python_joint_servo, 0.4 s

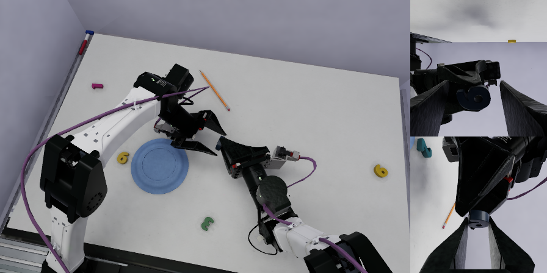R joints 35 111 37 69 3 97, 385 -10 126, 85 51 -10, 13 -3 99, 26. L joints -20 132 111 -65 45 -98, 387 16 112, -18 -68 -71, 97 -24 -2, 61. Camera 145 1 779, 36 7 -93, 19 -98 0
right.servo_j([0.603, 1.932, 0.641, 1.197, 0.059, 1.684])
right.gripper.move(0.026)
left.servo_j([-0.350, 2.298, 1.932, -1.138, 0.778, -1.702])
left.gripper.move(0.061)

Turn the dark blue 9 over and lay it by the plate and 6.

right.gripper.move(0.000)
left.servo_j([-0.354, 2.279, 1.943, -1.150, 0.778, -1.694])
left.gripper.move(0.020)
